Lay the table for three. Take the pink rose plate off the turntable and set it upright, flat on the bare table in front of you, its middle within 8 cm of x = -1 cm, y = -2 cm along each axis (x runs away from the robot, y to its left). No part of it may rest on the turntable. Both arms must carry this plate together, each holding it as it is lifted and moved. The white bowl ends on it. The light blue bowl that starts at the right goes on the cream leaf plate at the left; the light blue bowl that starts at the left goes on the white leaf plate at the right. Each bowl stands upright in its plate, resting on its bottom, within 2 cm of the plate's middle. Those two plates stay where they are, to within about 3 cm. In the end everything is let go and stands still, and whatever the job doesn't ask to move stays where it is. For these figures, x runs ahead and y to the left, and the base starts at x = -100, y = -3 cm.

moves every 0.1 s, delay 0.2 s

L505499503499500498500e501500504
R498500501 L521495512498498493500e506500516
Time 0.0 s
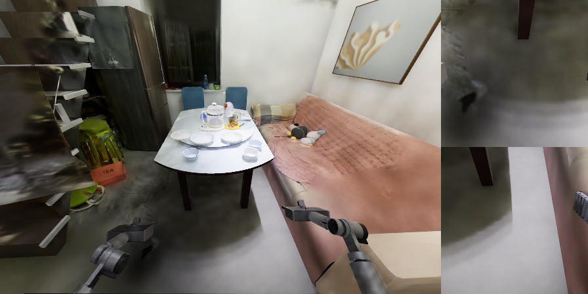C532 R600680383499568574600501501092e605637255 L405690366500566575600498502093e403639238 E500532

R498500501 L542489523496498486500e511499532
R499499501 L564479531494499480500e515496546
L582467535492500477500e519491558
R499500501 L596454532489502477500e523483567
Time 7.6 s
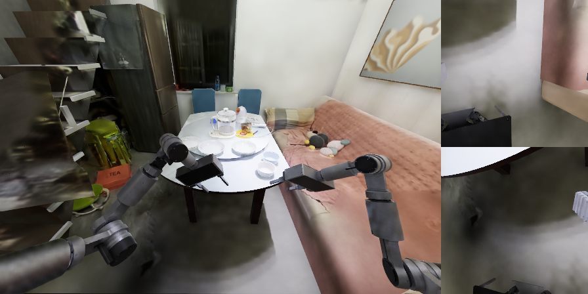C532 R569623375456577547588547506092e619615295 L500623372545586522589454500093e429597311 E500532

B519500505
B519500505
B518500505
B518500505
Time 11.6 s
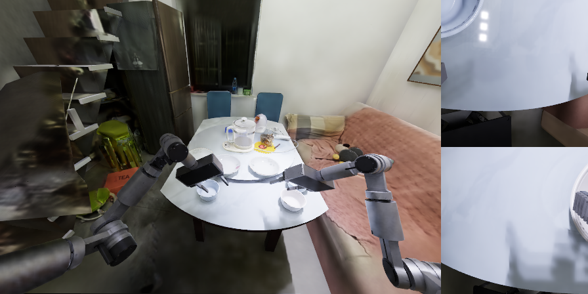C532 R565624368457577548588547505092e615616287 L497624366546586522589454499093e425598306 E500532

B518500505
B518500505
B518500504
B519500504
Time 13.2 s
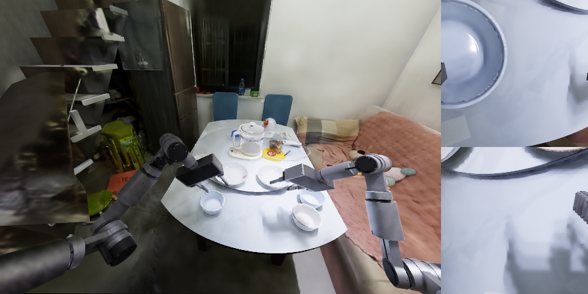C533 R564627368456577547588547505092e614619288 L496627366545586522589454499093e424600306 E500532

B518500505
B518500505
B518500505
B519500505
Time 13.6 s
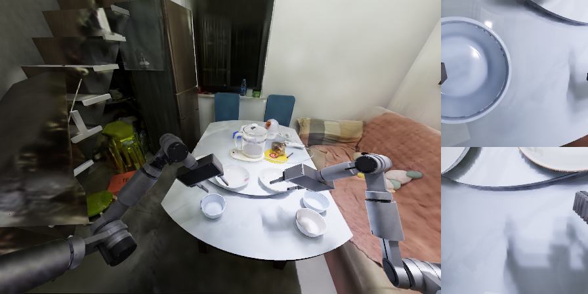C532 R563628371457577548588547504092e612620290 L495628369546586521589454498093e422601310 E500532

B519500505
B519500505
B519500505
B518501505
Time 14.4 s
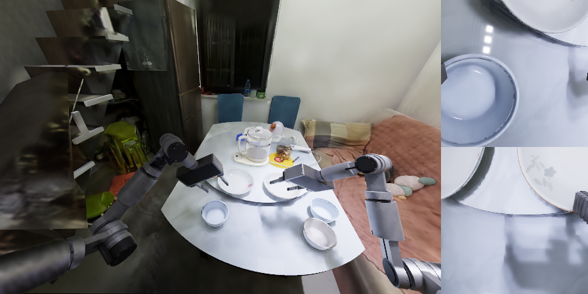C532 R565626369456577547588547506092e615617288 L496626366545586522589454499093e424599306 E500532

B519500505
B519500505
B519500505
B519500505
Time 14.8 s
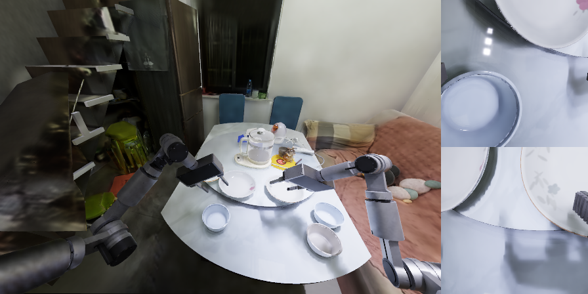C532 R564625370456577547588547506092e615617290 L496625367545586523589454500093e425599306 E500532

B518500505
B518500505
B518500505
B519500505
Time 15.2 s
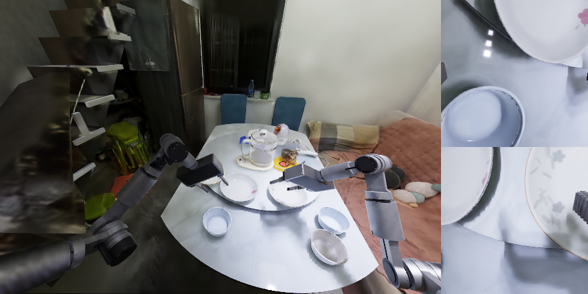C533 R566627367456577547588547506092e616619287 L498627365545586522589454499093e426600304 E500532

B519500505
B519500505
B519500505
B518500505
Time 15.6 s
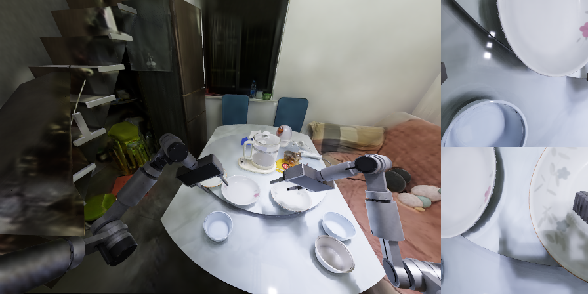C533 R566627368456577547588547506092e616618288 L498627366545586522589454499093e426600305 E500532

B518501505
B518501505
B519501505
B519500505
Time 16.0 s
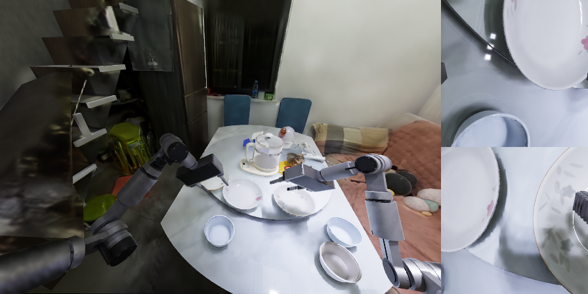C532 R565625372456577547588547506092e615617292 L496625369545586522589454500093e425598308 E500532

B519500505
B519500505
B519500504
B519500505
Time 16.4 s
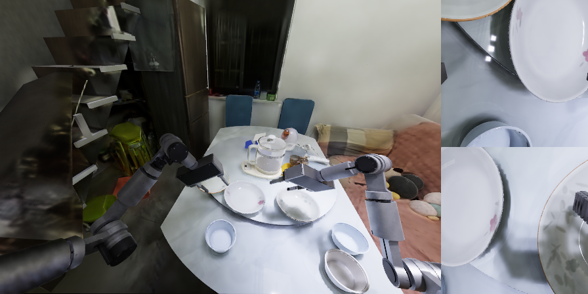C532 R562627372456577547588547506092e612619292 L494627370545586522589454499093e422600309 E500532

B519500505
B513500503
B508500502
hold
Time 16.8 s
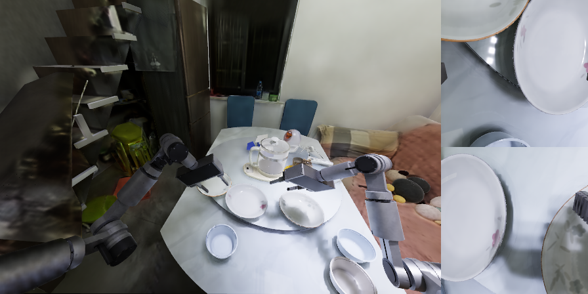C532 R566624371456577547588547506092e616616290 L498625368545586522589454500093e426598306 E500532

hold
hold
hold
E500591
E500591
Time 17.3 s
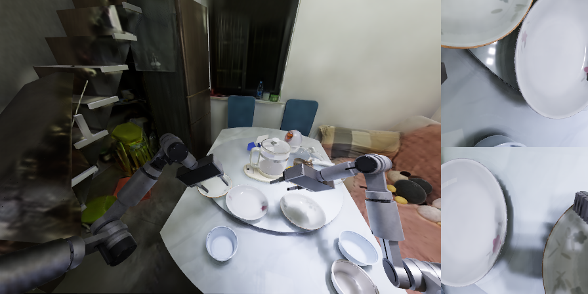C532 R566624369456577547588547506092e617616289 L498625366545586522589454500093e426598306 E500536

E500548
E500509
hold
hold
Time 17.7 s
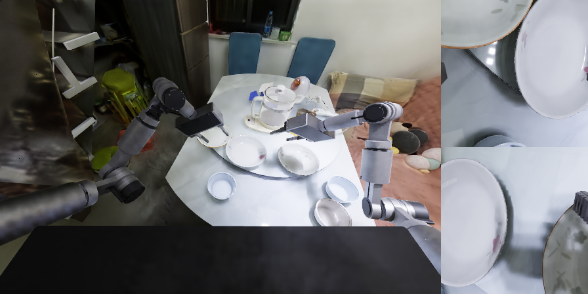C550 R564620370457577548588547505092e613612289 L495621368545586522589454499093e423594308 E500550

R498503500499498501460 L501504500499500499460
R497507501499497502460 L503508499498500498460
R495510503499497502460 L505510498497499498460
R494512503499497502460 L505511498497499498460
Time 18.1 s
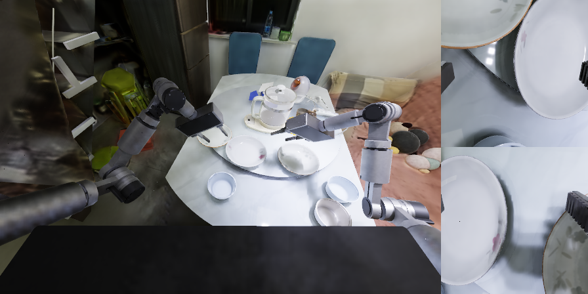C550 R563621370455577546588548506075e613612289 L496621368546586521588453499076e423594308 E500550

R494512503499497503472 L505512498497499497472
R494512503498497502485 L505512498497499497485
R494511502499497502495 L505512498498499498494
R494511502499497502500 L506512498498500498500
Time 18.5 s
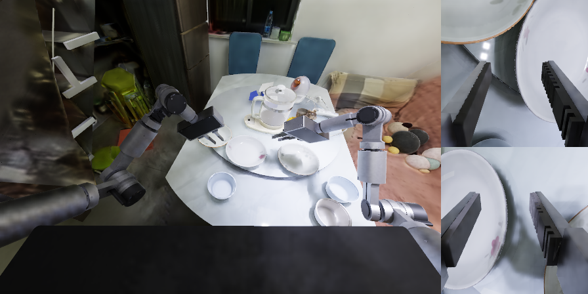C550 R561626371451576543586550509032e612614288 L497626367549585518587450503032e423597306 E500550

R494512502499497502500 L506512498497500498500
R493511502499497502500 L506511499497499498500
R496507500 L504507499
R496506500 L504506499
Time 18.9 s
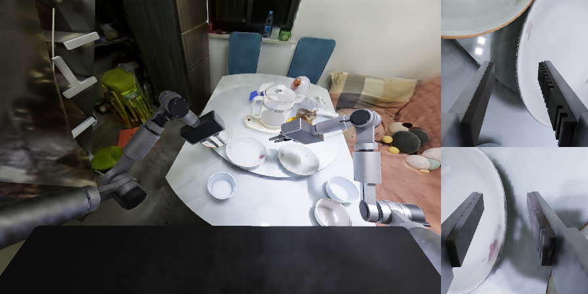C550 R559631372447575540584553512029e611614287 L499631367551585516585448506029e424599305 E500550

R495508500500499501500 L504508500
R496507500 L504508500499500499500
R496507499 L504506500
R496506499 L504506500
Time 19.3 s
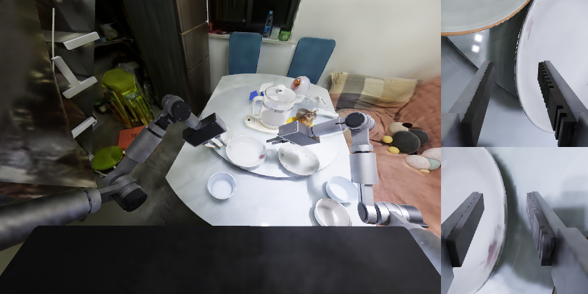C550 R557634372445574538583554514029e610616286 L501635366552584515584447507029e424600304 E500550

R496506499 L504506500
R497505500 L503505500
R497505500 L503505500
R497504499 L503504500
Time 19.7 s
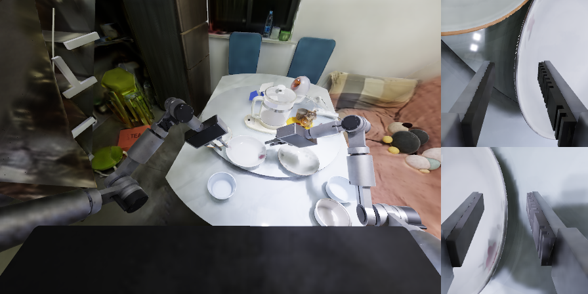C550 R555636372445574538583555514029e610617285 L503637366553584514584446507029e425600303 E500550

R497504499 L502504500
R498504500 L502504500
R498504500 L502504500
R498504499 L502503501
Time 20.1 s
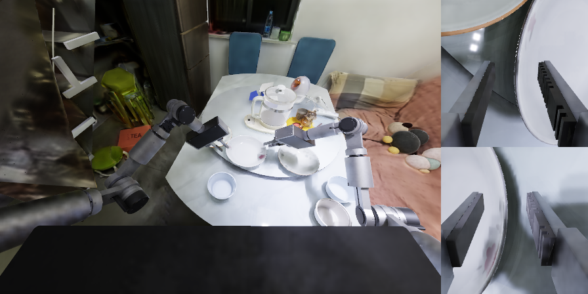C550 R554638372445574538583555514029e609617285 L504638366553584514584446507029e426600303 E500550

R499502499 L502502500
R499502500 L502502500
R498503500 L502503500
R498503500 L502503500
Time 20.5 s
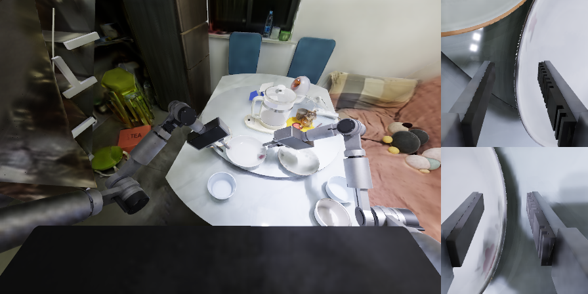C550 R553639372445574538583555514029e609618284 L505639366553584514584446507029e426600303 E500550

R498503500 L502503500
R498504499 L502503500
R498504499 L502504500
R498503500 L502503500
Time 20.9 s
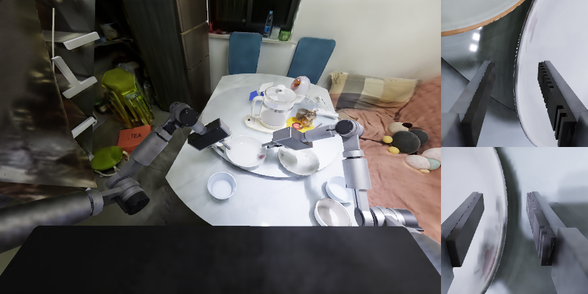C550 R552640372445574538583555514029e608618284 L506641366553584514584446507029e426601302 E500550

R498502500
hold
hold
hold
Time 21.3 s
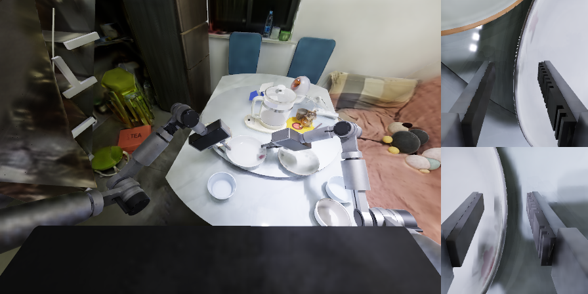C550 R552641371445574538583555514029e608619283 L506641366553584514584446507029e427601302 E500550

hold
R500500500500500500471 L500501501500500500472
R500500500499500500471 L500501500500500500472
R500500500500500500481 L500500500500500500482
R501500500500500500495 L499500500500500500495
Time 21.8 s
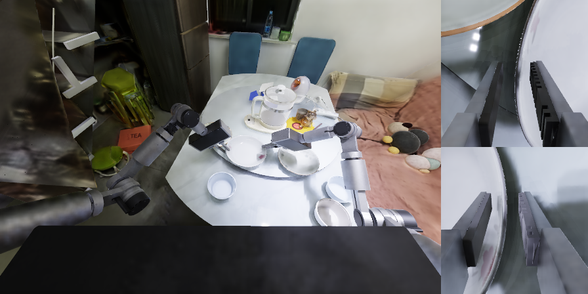C550 R551641372444574538582555513006e608619283 L507641367553583514584445507005e427601302 E500550

hold
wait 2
R500497500 L500497500
R500494500 L500494500
R500490501 L500490500
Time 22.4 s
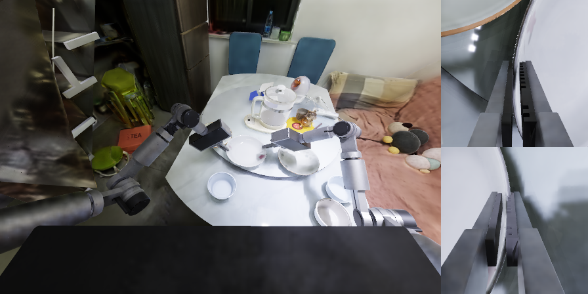C550 R551641371444574537582555513004e607618284 L507641366553583514583445508005e427600302 E500550

R500487501 L500487501
R500491500 L500492501
R500497500 L500497500
hold
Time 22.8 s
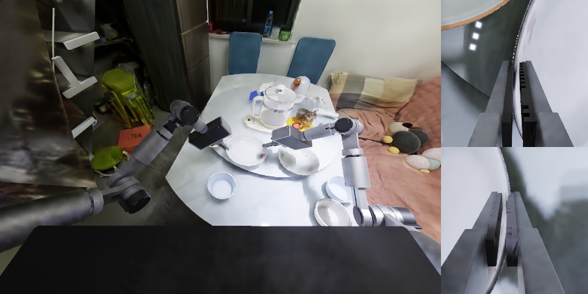C550 R551638371444574537582555513004e607617285 L507638366553584514584446507005e427599303 E500550

hold
hold
R501497499 L500497500
R500493498 L500494499
R501493494500501500496 L501493495500501500496
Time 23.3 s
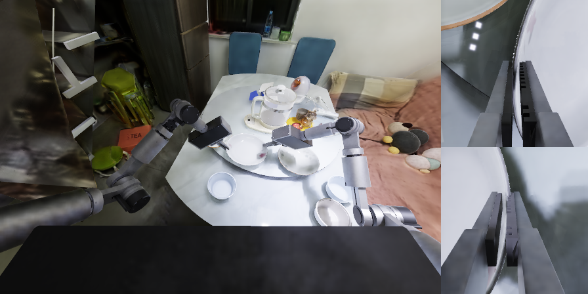C550 R551637371444574537582555513004e608617285 L507637366553584514584446507005e427599303 E500550

R502494490500502500496 L502494492
R503496487 L503497490500502500496
R504499487500502500496 L503499489
R503500487 L502499489500501500496
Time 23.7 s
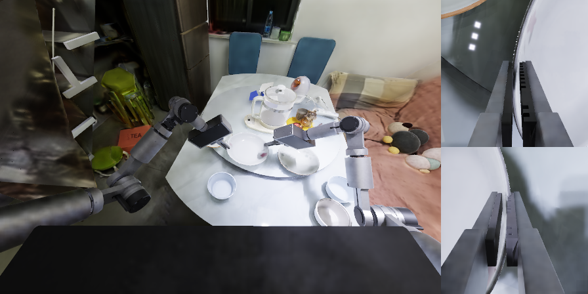C550 R552634368445574538583555512004e608618284 L507634364553583514584446506005e427599303 E500550

R503500486500502500496 L502500489500501500496
R504500486 L503500489500502500496
R503501487 L503500489
R503501487500502500496 L502500489
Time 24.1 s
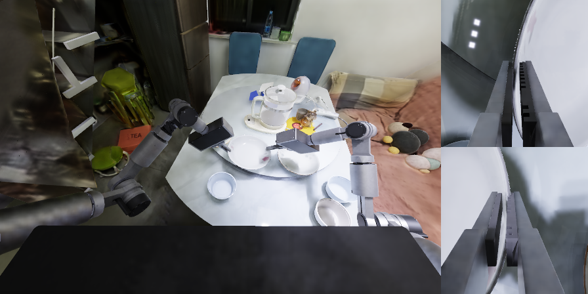C550 R553634362446574540583555510004e610620279 L509634359554583512584446503005e428602301 E500550

R503500486 L502501489500502500496
R503500486500502500496 L503501489
R503500487 L503500489
R503501487500502500496 L502500489500501500496
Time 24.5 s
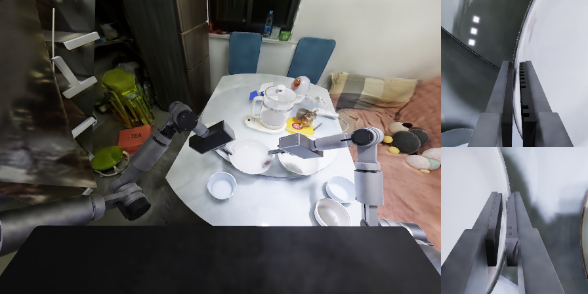C550 R554634357447574541583555508004e611622276 L510634355554583511584445502005e428603300 E500550

R503500487 L502500489
R503500486499502500496 L503501489499501500496
R504501486 L503501489499502500496
R503500487500502501496 L502500489
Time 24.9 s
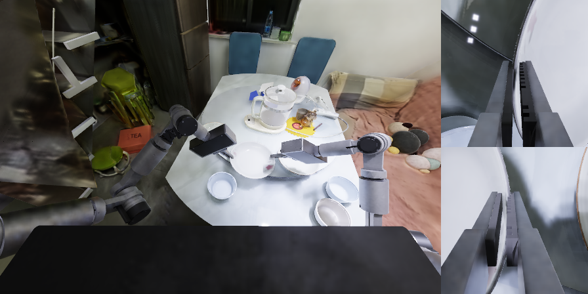C550 R555634350448574542584555506004e613624270 L511634349554583510584446500005e428605298 E500550

R503500487 L503500489500501500496
R503500486 L503500489500501500496
R503500486500502500496 L502500489500501500496
R503501487 L502501489500502500496
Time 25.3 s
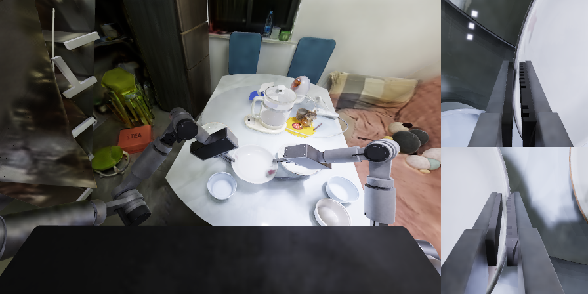C550 R557634345449574543583555505004e614626266 L512634345554583509584445498005e429607297 E500550

R503501487499502500496 L503501489
R503500486 L503500488
R503500486500502500496 L502500489500501500496
R503500487 L502501489
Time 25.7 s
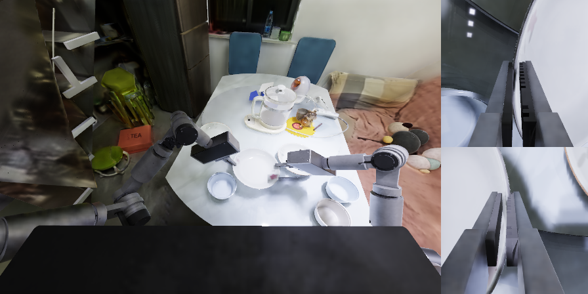C550 R558634339450574544584555503004e615627261 L513634340555583507584445496005e429609295 E500550

R503500487500502500496 L503500489500501500496
R503500486 L503500489499502500496
R503500486 L502500489
R503500487500502500496 L502500489500501500496
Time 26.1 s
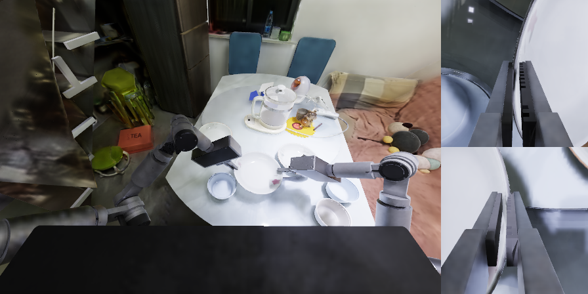C550 R559634333451574546584555501004e617628256 L515634335555583506584445493005e430610293 E500550

R503501487 L503501489
R503501486499502500496 L503501489500501500496
R503500486 L502500489
R503500487500502500496 L503500489499501500496
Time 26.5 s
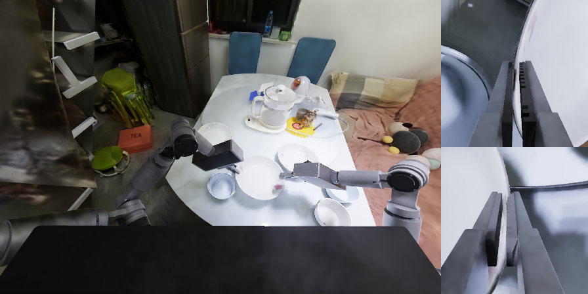C550 R560634328452574547584555499004e618628251 L516634330555583505583445491005e430611291 E500550

R503500487 L503501489499502500496
R503501486500502500496 L503500489
R503500486 L502500489
R503500486 L502500489500501500496
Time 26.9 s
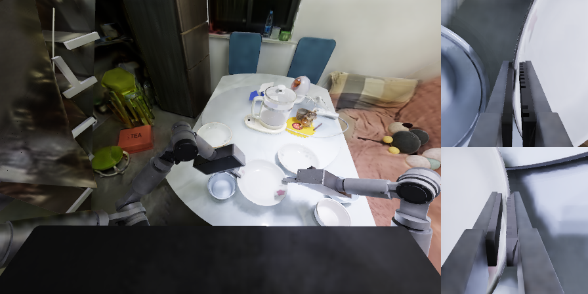C550 R561634322453574548584555497004e619629246 L517634326555583503583445489005e431612290 E500550

R503500487500502500496 L503500489
R503501487 L503500489500501500496
R503501486499502500496 L502500489
R503500486 L502501489499501500496e508504490
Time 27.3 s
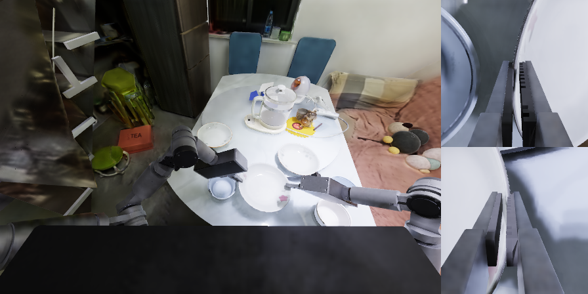C550 R562634316454574549584554495004e620629239 L518634321555583502583445487005e432614288 E500550

R503500487500502501496 L503501489e509504490
R503500487 L503500488500501500496
R503501486500502500496 L503500489500501500496
R503501486 L503501489500501500496
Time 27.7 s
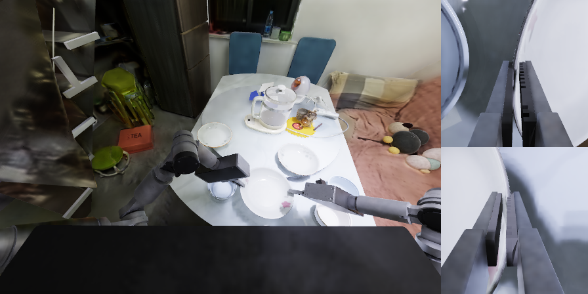C550 R564634310455574550583555494004e621628232 L519634316555583501582445486005e434615285 E500550

R503501486499502500496 L502501489500501500496
R502503486 L502502490e507504490
R502504487500502500496 L503504490499501500496e508504488
R503506488 L503507489
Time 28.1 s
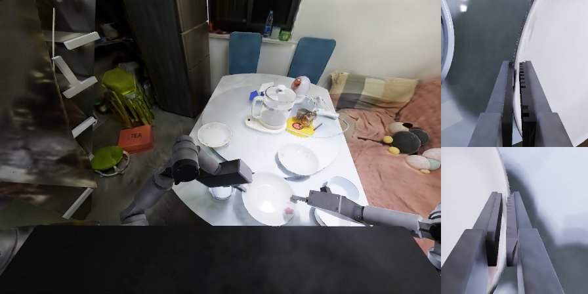C550 R565634305456575550583555491004e622626223 L521634311555583500582445483005e435616283 E500550

R503508489 L502508489
R502510490 L502510491
R502512492 L501511493
R502513493 L501512494e503507485
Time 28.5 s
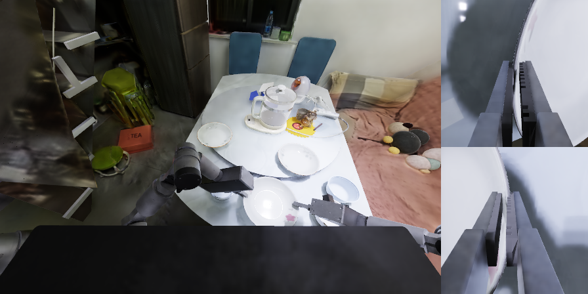C550 R566637300457574551583554491004e622623213 L522637308556583499582445482005e436619279 E500550

R501513494 L501513495e505507483
R501513495 L501513495
R501513495 L501513495
R501512496 L500511497
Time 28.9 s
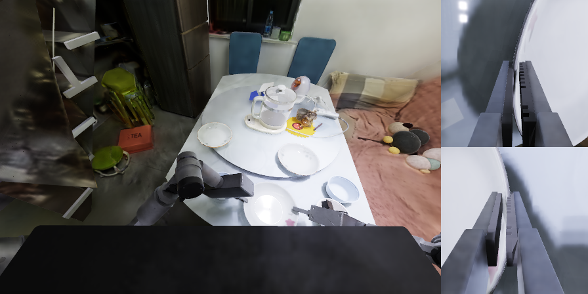C550 R566642298457574551584554491004e621618201 L522643305556583499582445482005e436622273 E500550

R500509497 L500509498e504504488
R500507499 L500507499e507503487
R500505500 L500506500
R500504500 L500504500
